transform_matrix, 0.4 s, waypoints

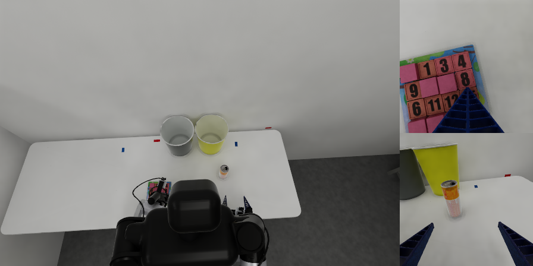R 187 -243 132, 98 -7 -19, -8 -99 -7, 103. L 258 167 24, 49 -14 -86, -28 -96 0, 0. Camera -32 -39 1346, 47 -2 -88, -6 -100 -1
right matrix: 0.188 -0.082 0.979 0.187 -0.083 -0.994 -0.068 -0.243 0.979 -0.069 -0.194 0.132; gripper: 0.103
left matrix: 0.826 -0.284 0.486 0.258 -0.247 -0.959 -0.140 0.167 0.506 -0.004 -0.862 0.024; gripper: 0.000

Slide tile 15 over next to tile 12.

left matrix: 0.828 -0.282 0.484 0.250 -0.245 -0.959 -0.141 0.168 0.504 -0.002 -0.864 0.017
